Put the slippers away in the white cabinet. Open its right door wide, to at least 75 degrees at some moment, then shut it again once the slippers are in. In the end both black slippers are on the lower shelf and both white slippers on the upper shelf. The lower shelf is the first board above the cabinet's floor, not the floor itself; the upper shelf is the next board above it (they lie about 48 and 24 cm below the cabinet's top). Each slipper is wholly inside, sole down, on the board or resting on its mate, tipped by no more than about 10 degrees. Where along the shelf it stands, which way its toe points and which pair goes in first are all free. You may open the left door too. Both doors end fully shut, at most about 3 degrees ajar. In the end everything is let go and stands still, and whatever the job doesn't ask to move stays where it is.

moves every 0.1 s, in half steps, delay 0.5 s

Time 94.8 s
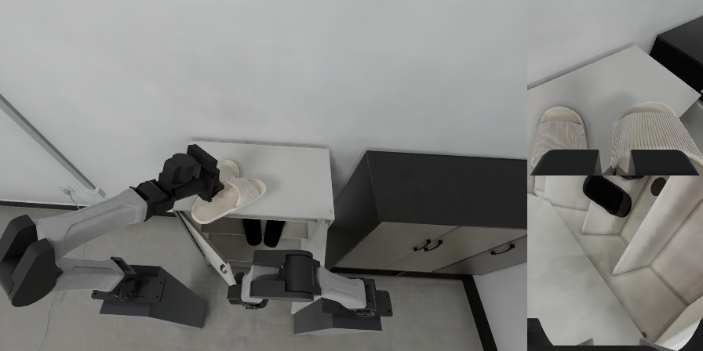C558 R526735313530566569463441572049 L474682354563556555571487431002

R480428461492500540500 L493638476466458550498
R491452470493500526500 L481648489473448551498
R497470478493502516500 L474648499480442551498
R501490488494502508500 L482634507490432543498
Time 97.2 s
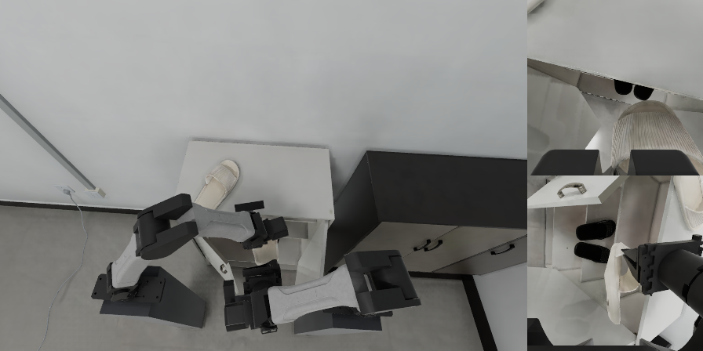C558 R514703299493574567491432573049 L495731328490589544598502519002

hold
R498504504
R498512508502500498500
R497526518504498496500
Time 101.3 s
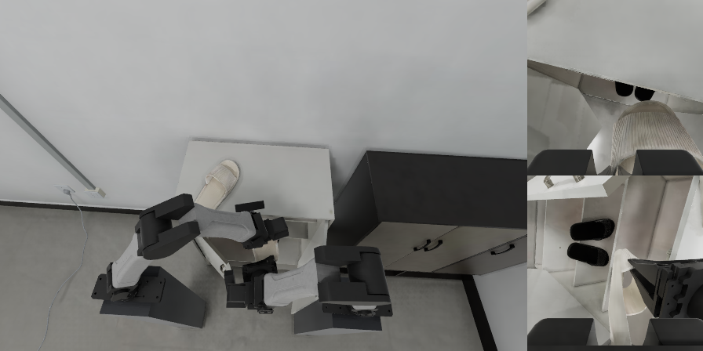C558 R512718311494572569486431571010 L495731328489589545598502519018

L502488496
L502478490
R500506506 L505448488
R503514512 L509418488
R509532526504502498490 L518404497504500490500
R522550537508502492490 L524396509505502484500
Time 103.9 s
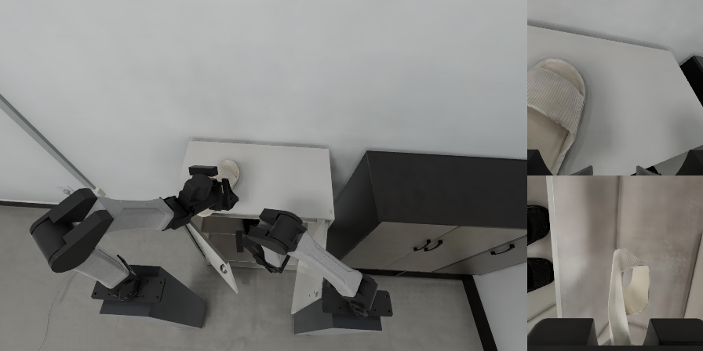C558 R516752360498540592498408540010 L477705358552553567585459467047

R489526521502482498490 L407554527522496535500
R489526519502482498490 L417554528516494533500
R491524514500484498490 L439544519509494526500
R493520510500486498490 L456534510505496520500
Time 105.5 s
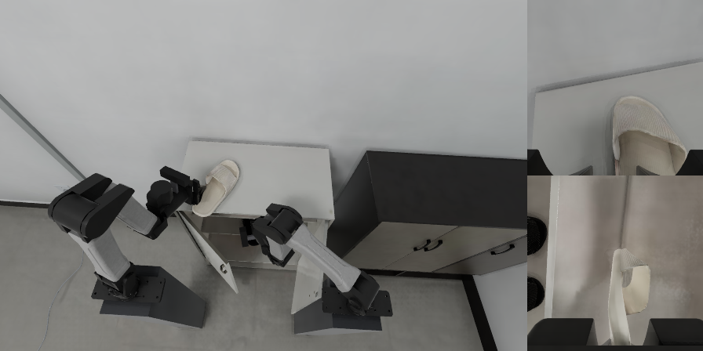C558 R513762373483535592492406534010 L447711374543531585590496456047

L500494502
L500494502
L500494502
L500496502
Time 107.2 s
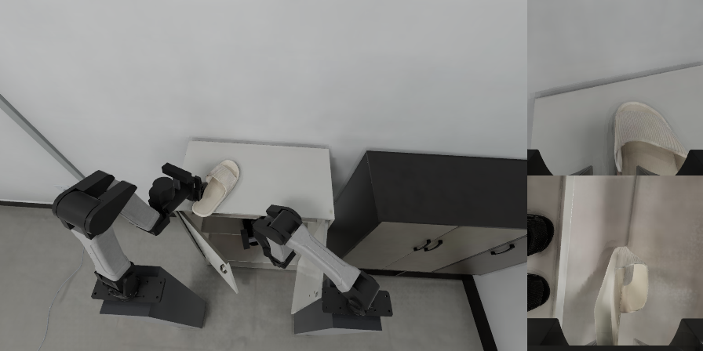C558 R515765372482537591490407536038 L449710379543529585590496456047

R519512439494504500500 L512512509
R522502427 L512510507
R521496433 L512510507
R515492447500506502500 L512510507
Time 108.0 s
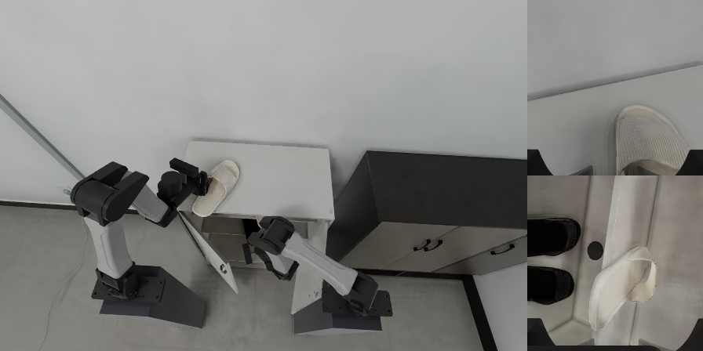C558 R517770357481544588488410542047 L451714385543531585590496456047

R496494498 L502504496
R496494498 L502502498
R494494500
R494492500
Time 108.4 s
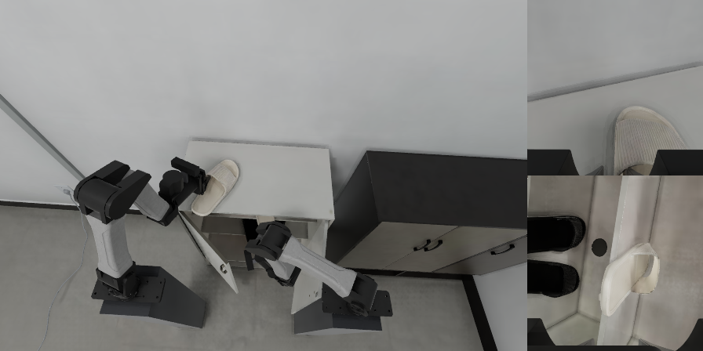C558 R518770352482544588488410542047 L452715386543531585590496456027

R494492502 L500502498500500500470
R492492502 L500500500500500500470
R494494504 L500500500500500500485
R496496502
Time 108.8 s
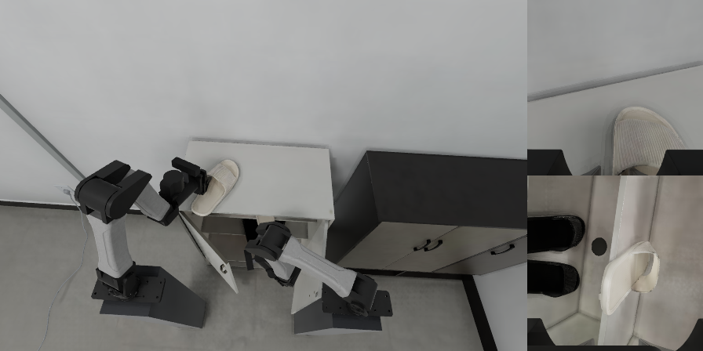C558 R519770352483544588489410543047 L453715386544531585589496455029

hold
hold
hold
hold
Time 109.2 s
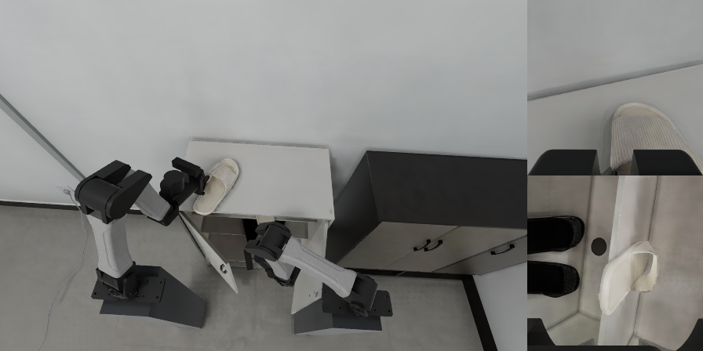C558 R518770352483544588490410543047 L453715386543531584589496455004

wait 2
L500492500
L500484500
L500464500
L500444500
L500438504
L502436508510500496497
L504448510510500496497
L504458510508500496497
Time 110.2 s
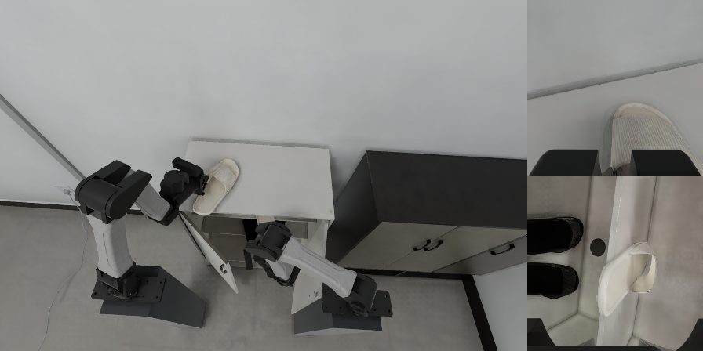C558 R518769352483543588491410542047 L452716386543533584589496455003

L502464508508500496497
L504464510510500496497
L505462512510500496497
L503462512510500496497
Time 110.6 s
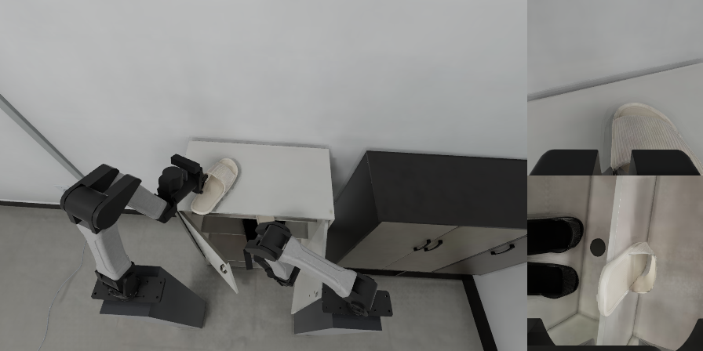C558 R518769352483543588491410542047 L452712385543535583589496456003

L502468510508500496497
L502480508506500498497
L502490504
L502496502
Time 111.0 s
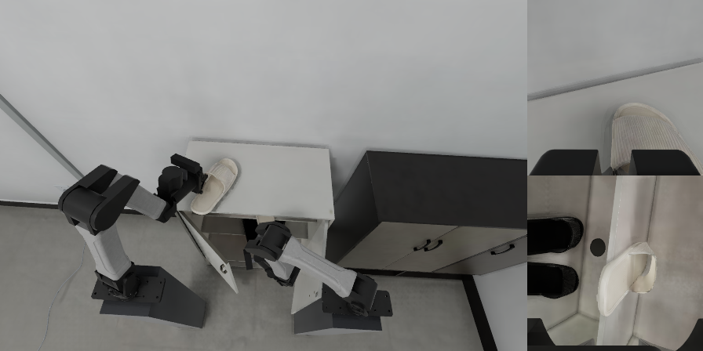C558 R518769352483543588491410542047 L452711384543536583590496456003

L500496502
L500496502
hold
hold
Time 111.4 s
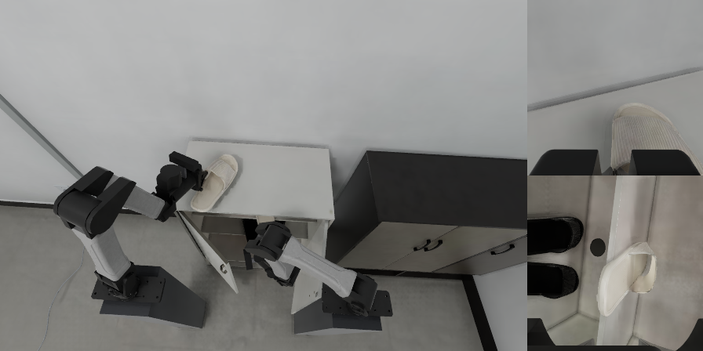C558 R518769352483543588491410542047 L452708385543532584589496455003

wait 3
R500498496
R498494492498502500500
R497486478492506498500
R492476466490508500500
R492460454490514504500
R497450446490518508500
R505442442493520510500
R509440439493522512500
R513440441495522512500 L510498494498504500497
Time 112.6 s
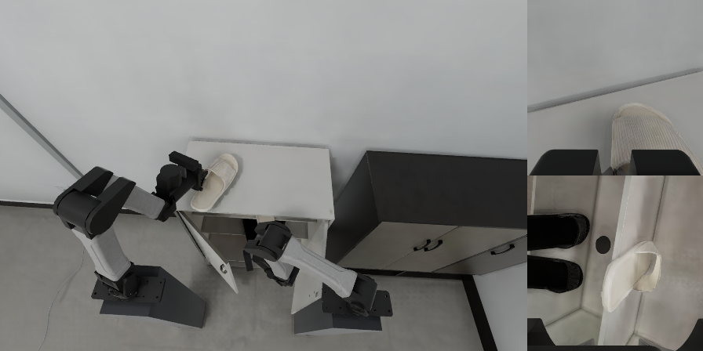C558 R518769350485548586486413546047 L453707386543532584589496455003

R511438443497522514500 L519494485496508500497
R503436446499518516500 L546490462492520502497
R499436448499516516500 L573490440486532503497
R491436448499512514500 L604488411484548505497
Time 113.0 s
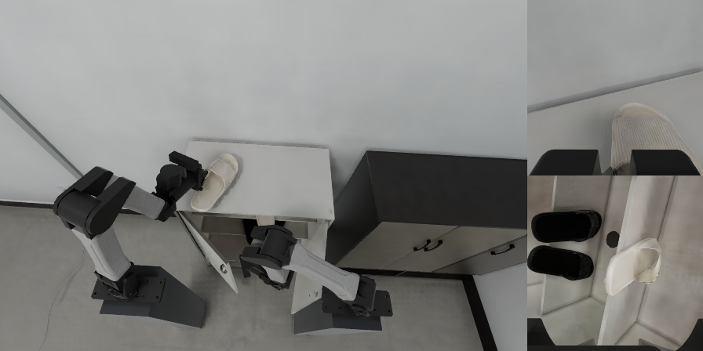C558 R519761340492557582483418555047 L453707386543532584589496455003

R486436451499510514500 L619484394484558505497
R478434451499506514500 L622484378482564507497
R472432451499504514500 L618486370482566507497
R466430452497504514500 L605492365478562507497
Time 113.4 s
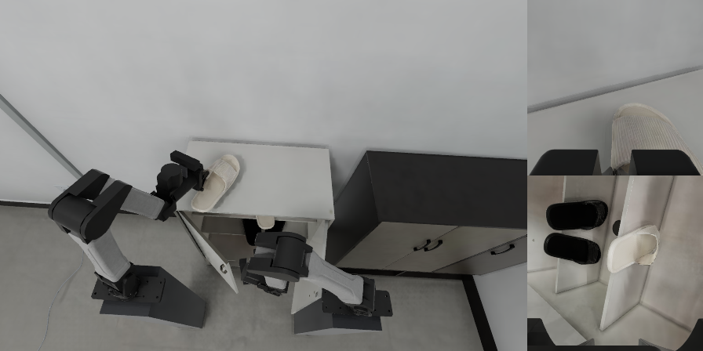C558 R521750330498561579485422560047 L456705383547534582587496452003

R457428450495504516500 L597498359476560509497
R455424446493502518500 L572514372471546513497
R457422442489502519500 L554526387469534518497
R463418438487502519500 L528548415465512526497
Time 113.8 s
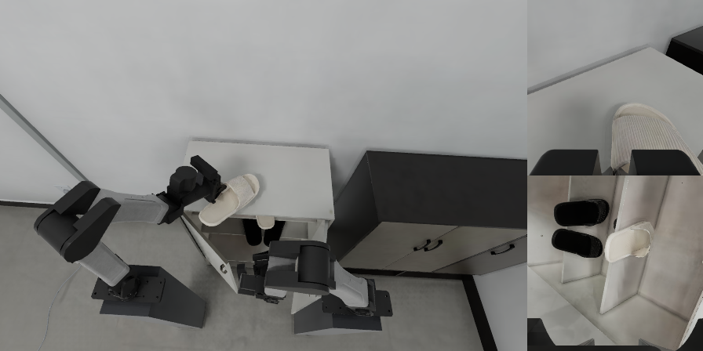C558 R521738321501564577485424563047 L474703366566544561570492429003

R465416436483502519500 L513570433460494532497
R469424439483502521500 L496598456456468542497
R471434445483504521500 L478622469453448552497
R478456457487504517500 L471620487459428554497
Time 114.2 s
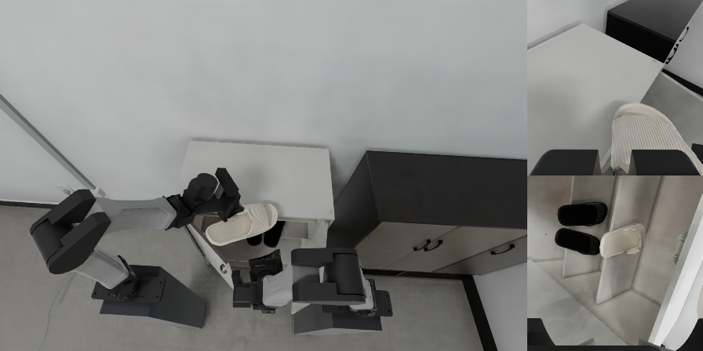C558 R518722312500566576483426565047 L489703342576557530546484412003

R482470467489504515500 L472610501469416554497
R485488477493504510500 L477596511480408547497
R485496485494502508500 L479588515488402543497
R483500489496502506500 L486576509496398536497
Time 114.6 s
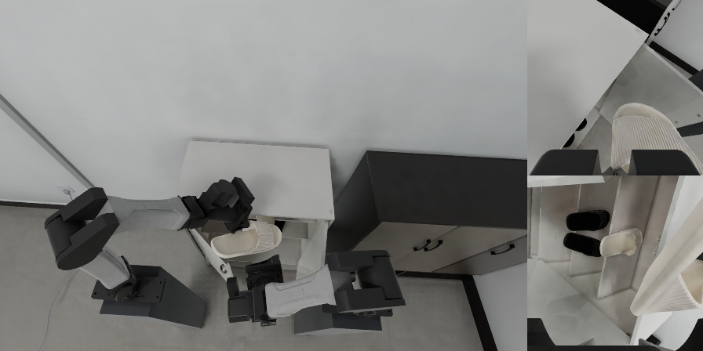C558 R516708305497570572485429569047 L492710333566572520551476417003

R486500491496502506500 L496566500504396532497
R484498493496500506500 L512550491509406522497
R484498493 L519538487513414513497
R488498495 L514530491512432507497
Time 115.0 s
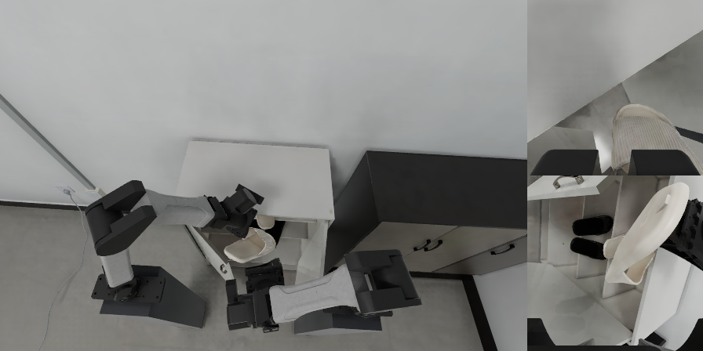C558 R516703301495572569489431571047 L490724332536590525582482446003

R492500496 L506528494512448505497
R496500498 L490530496508466508497
L480534497504480510497
L476534495501490512497
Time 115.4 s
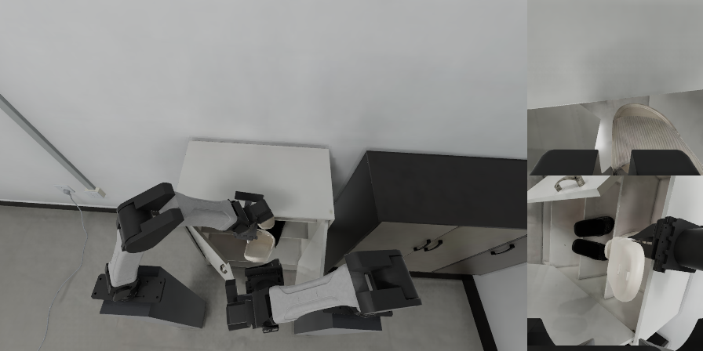C558 R515703300494573568490432572047 L493730331509593534599495488003

L474536493499494514497
L474536493499496514497
L474536493499498516497
L476528493499498514497
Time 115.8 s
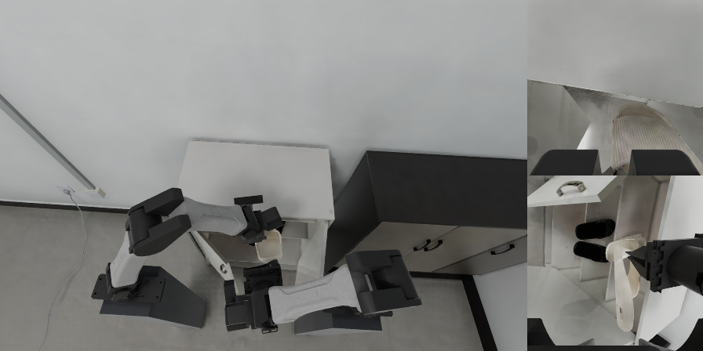C558 R514703300493573568490432573047 L497729331502591541599492511003

L486516495498500508497
L498504498
hold
hold
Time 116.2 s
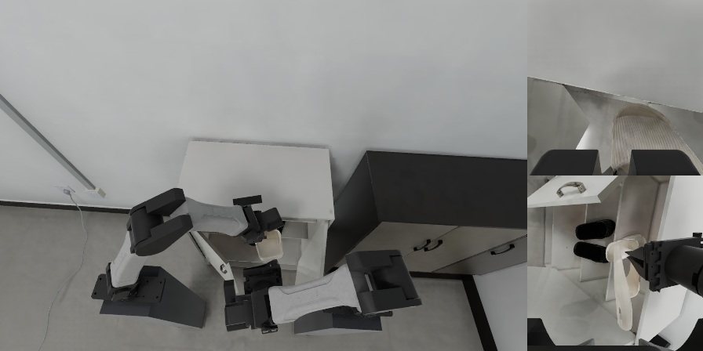C558 R514703300493573568491432573047 L496731331500591541599494515003

R500506504
R498510508500498498500
R501522520498496496500
R506534532496492490500
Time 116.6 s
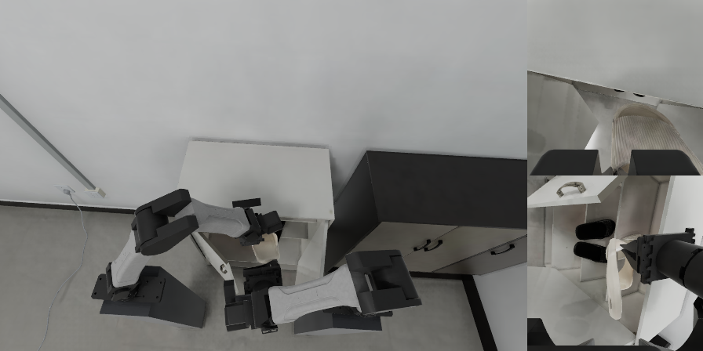C558 R514703300493573568491432573047 L494734330495591541599499515003

R516550545497492484495
R529560557499492478495
R531562555499492476493
R535562550499492474500
R534552538501492476500
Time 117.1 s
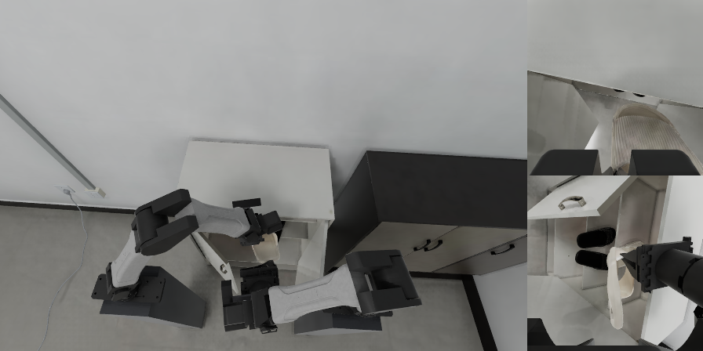C558 R510704300488574566494433574047 L494734330495591541599499515003

R533542528501494476500
R535530518501496478500
R535524514499498482500
R533520512499498484500
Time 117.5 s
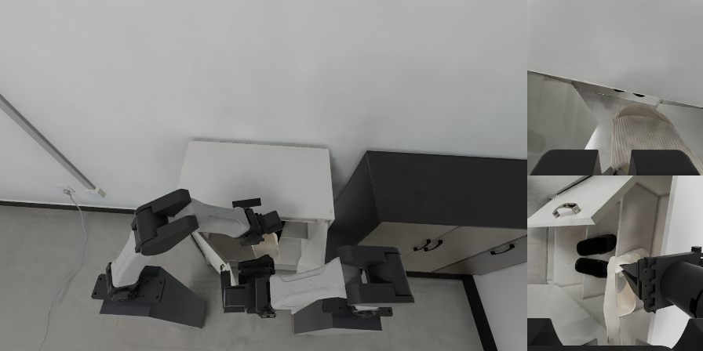C558 R508711307485575565494434575038 L494734330495591541599499515003

R533520510499500484500
R533518510499500486500
R532518508499500486500
R526516507499500488493
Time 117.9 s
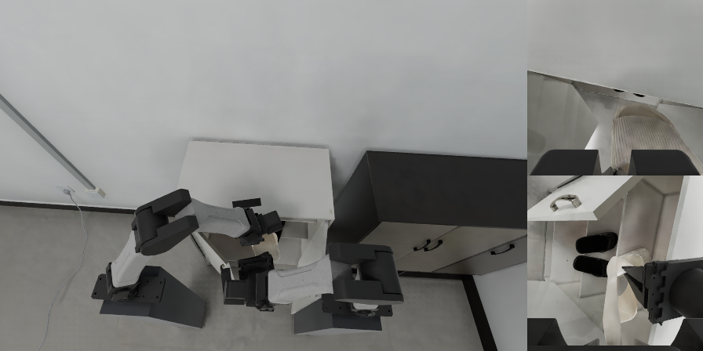C558 R508714310486575565490434574037 L494734330495591541599499515003

R514510503500500492493
R508504502
R504502502
hold
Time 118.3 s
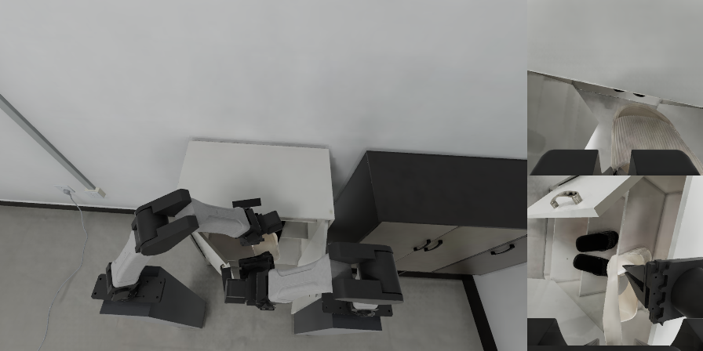C558 R510715310488575565488434574037 L494734330495591541599499515003

hold
hold
R502500500500500500469
R502500500500500500469
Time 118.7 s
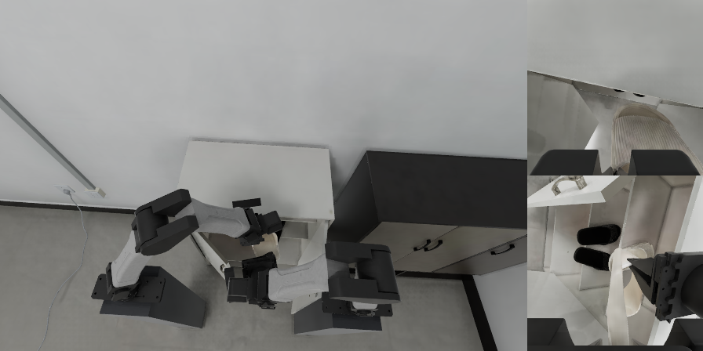C558 R512717311491576564486435575031 L494734330495591541599499515003

R500500500500500500485
R500500500500500500493
R500500500502500500493
R500500500502500500493
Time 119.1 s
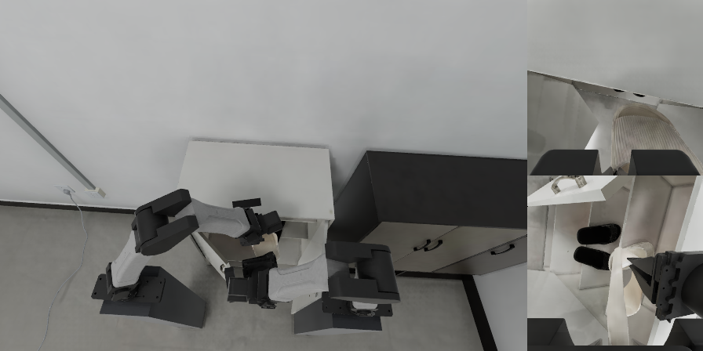C558 R512717311491576564485435575023 L494734330495591541599499515003

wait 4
L500500500500500500525
L500500500500500500525
L500500500500500500521
R496494500
R494494502
R494494502
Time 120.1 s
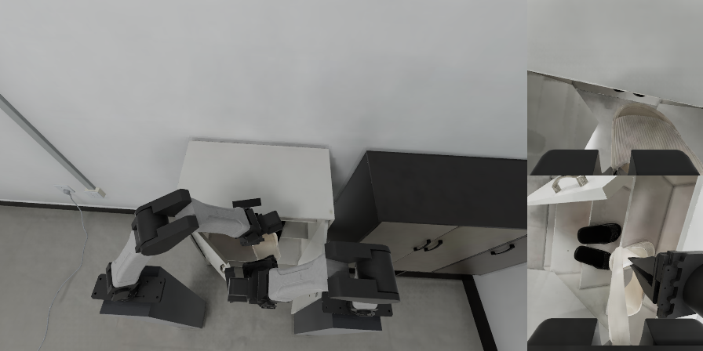C558 R512717311491576564485435575007 L494734330495591541599499515005

R494494502
R494494502 L500488496
R494494502 L500478492
R496502508 L502448490
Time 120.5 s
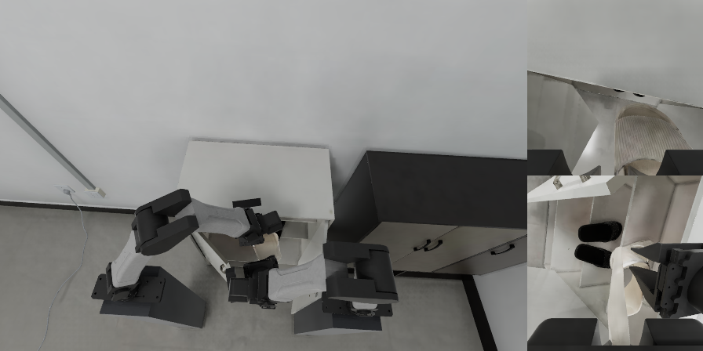C558 R513718311492576564484435575007 L494734330495591541599499515029

R499510514502500500493 L505420490
R510532532508500492493 L510402500504498492500
R528554549511500481493 L515394511505498486500
R553570567521504471493 L491410514504502490493
R568572579528506465493 L460428510500506496493
R570560585534510466493 L426446502498514500492
R572548587538512468493 L392460495496522504495
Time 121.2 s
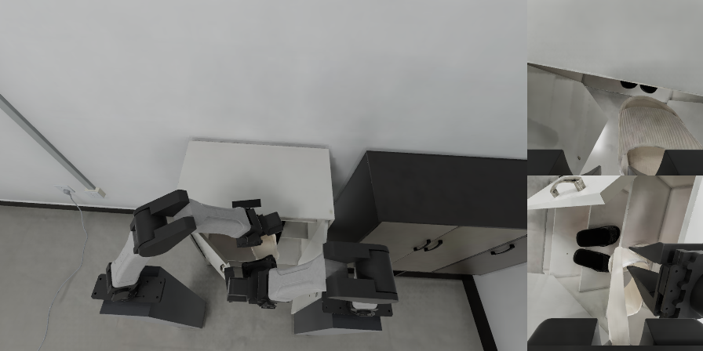C558 R511718312489575565487434574007 L491730328490592538599505514029

R574540588539518472493 L375474486496528506491
R576540588537520472493 L383480482498532500500
R574542584531524476493 L387490478500536498493
R568542579527524479493 L387498474502536498500
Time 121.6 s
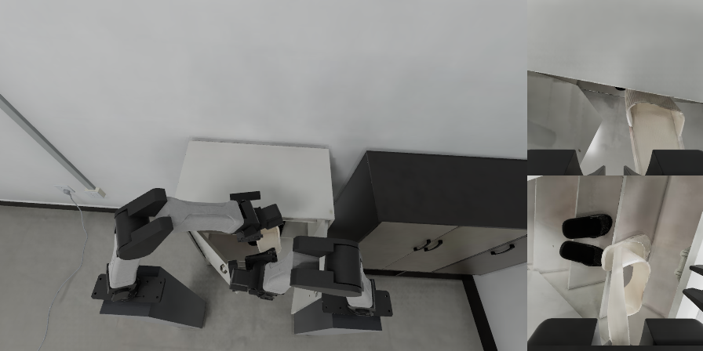C558 R515730322497569573486428568007 L491717328495592540599500512019

R548542578525522487493 L390512471506538500495
R536542578524518493493 L392520469508538502500
R532546577520514495493 L398534469508536502500
R534550572514512493493 L403544473508532502500
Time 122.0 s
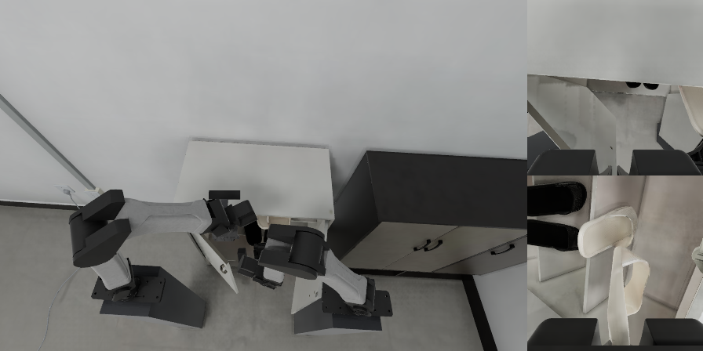C558 R525740337511553584489417554007 L473713326500592539600501500005

R531548561508508492493 L419552478506526504500
R525544553506504494493 L433554481504520508500
R516536543504500494493 L455556486502514506500
R512534535502498494493 L470558491500508506500
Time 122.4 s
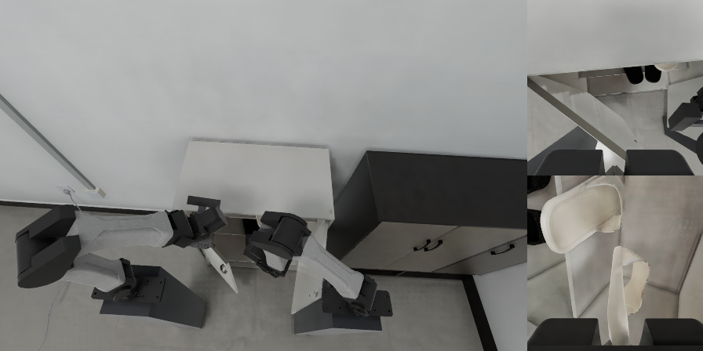C558 R532749350521540589499409541007 L458715321510590542598497482000

R509532530500494496493 L474560493498502506500
R507530526498494496493 L469564489496500508500
R507528524498492496493 L469550487496500508500
R505528524498492498493 L469538487496500508500
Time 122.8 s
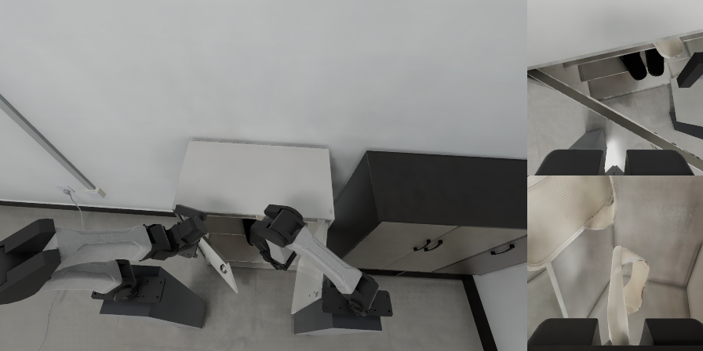C558 R536756360527532591505405532007 L448722319516588545595498470000

R505528522498492498493 L474522491
R505528522498492498493 L478514493
R503524520498492498493 L478510493
R501522518498492498493 L478510493
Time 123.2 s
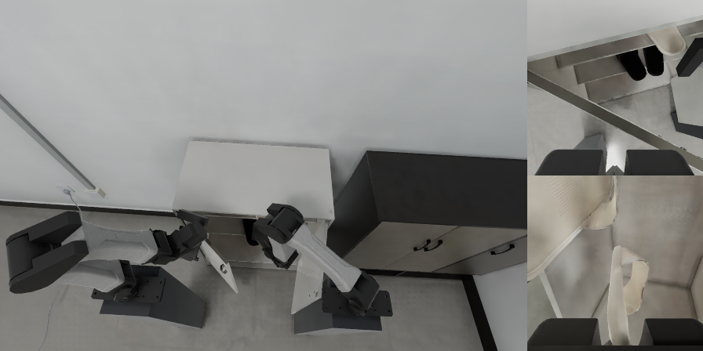C558 R538760364528529592506404529007 L448730319518587545595498468000

R499516514498492498493 L478510493
R496514508496492498493 L478510493
R496510506496494498493 L482508495
R496510506496494498493 L492502498
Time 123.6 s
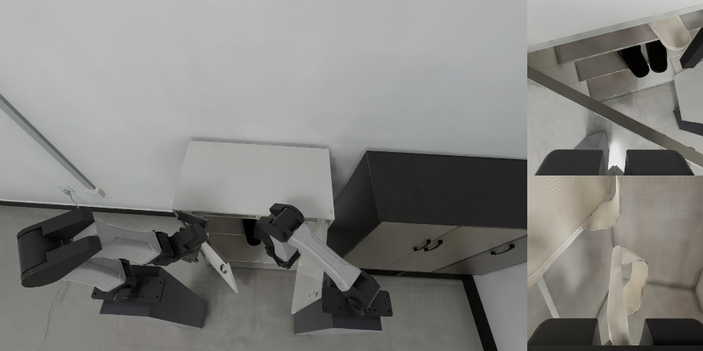C558 R540763367526528592507404527007 L447732318517588545595499467000

R496510506496494498493
R496510506496494498493
R498508504
R500506502
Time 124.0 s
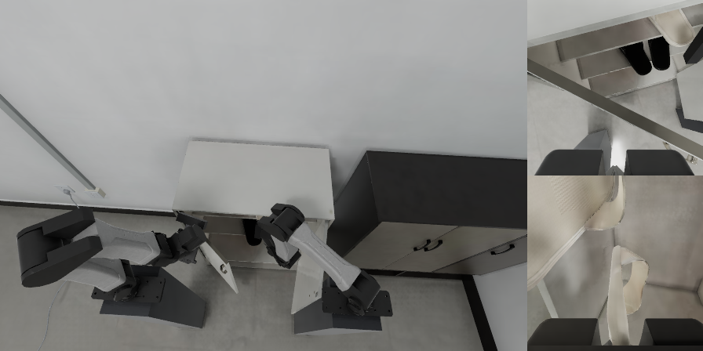C558 R540764368526527593506404527007 L445734318515588544595500467000

hold
hold
hold
hold
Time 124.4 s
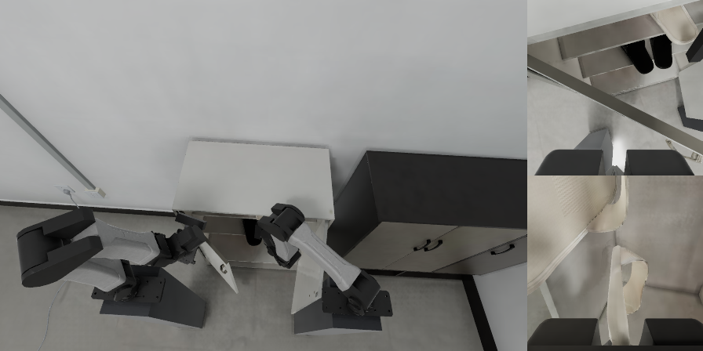C558 R540765368524528593505404528007 L444734317515589544595501467000

hold
hold
hold
R500506498500502502514
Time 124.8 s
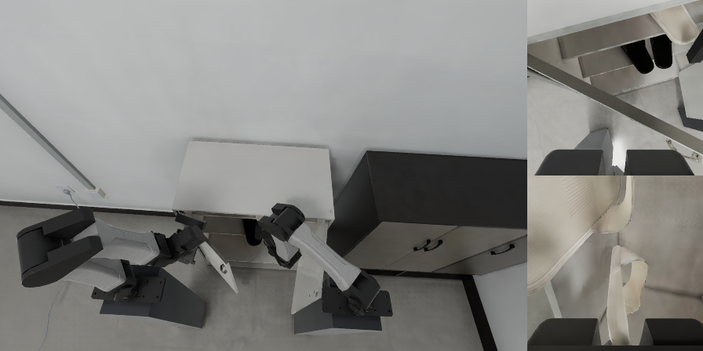C558 R540766369523529593504404529007 L444734317515589544595500467000

R498512494498502502513
R497516486496502502527
R497520478494502502512
R497520470494502504519
R494516466494502504510
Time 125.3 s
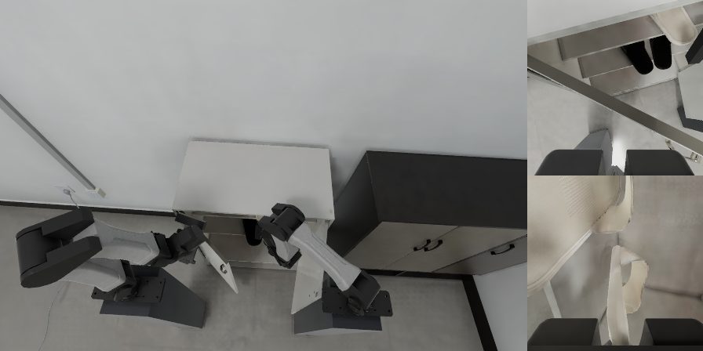C558 R540766369523529593505404529007 L444734317515588544595500467000

R490514462496500504506
R492512460
R494512460496502504500
R498514456
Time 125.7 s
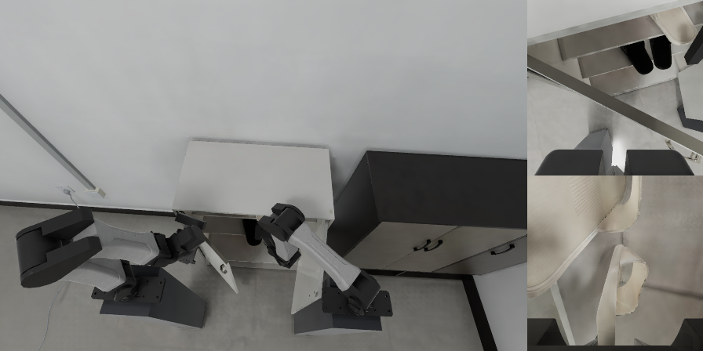C558 R540767368524531592505405531039 L444734317515588544595500467000

R495508448
R489498444
R487490435
R485482433504502506500
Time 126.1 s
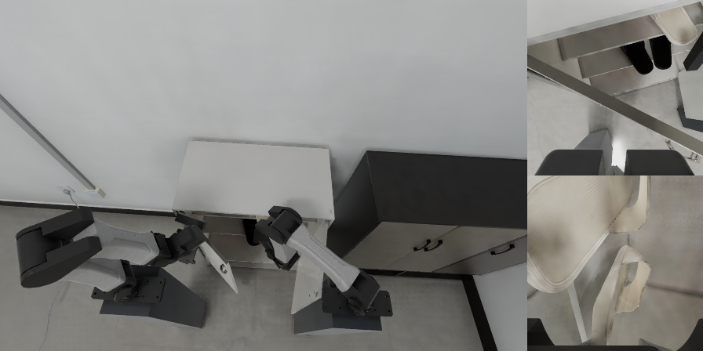C558 R538770365523533591506406533048 L444734317515588544595500467000

R480474451506504510500
R476470469509504514500
R479472489509504516500
R480476495509504514500
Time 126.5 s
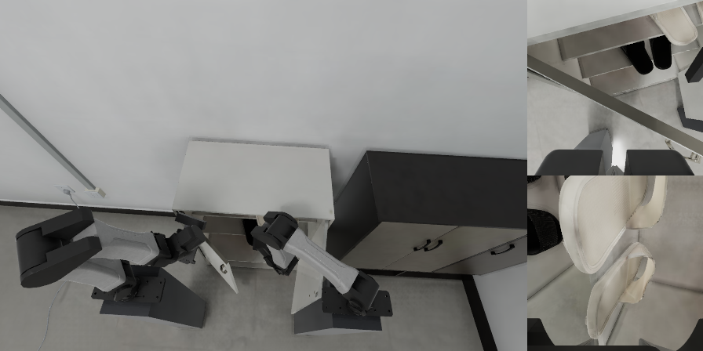C558 R538772357524536590504407536048 L444734317515588544595500467000

R484480497506502510500
R484480497504500508500
R484482497504500506500
R482482499504498506500
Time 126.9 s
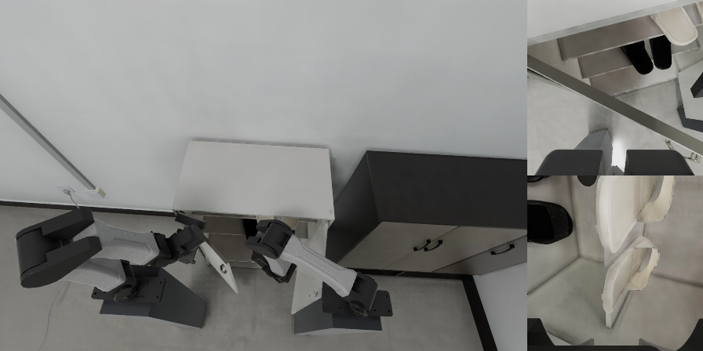C558 R538772349524536590502407537048 L444734317515588544595500467000

R486486499504500506500
R492490500
R498496500
hold
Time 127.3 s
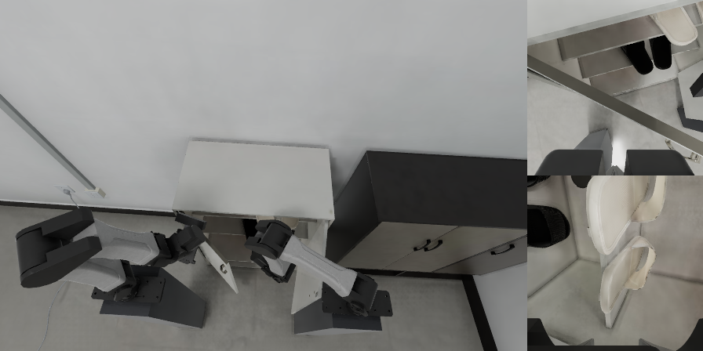C558 R537771349525536590505407535048 L444734317515588544595500467000

hold
hold
hold
hold
